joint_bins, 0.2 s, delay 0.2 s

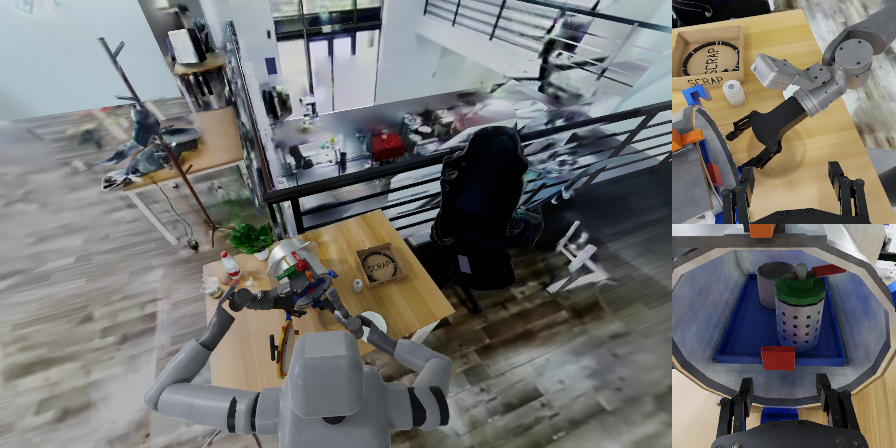R joints 29 29 -69 -96 44 9 -21, 475 70 137, 73 61 -31, 65 -76 0, 59. L joints -32 71 32 -116 -48 34 -54, 371 131 286, 18 -79 -59, -98 -22 1, 72. Camera -65 -12 1292, 65 0 -76, -2 -100 -1

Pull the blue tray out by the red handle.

133 115 128 145 127 127 132 212 128 128 129 128 128 128 128 255
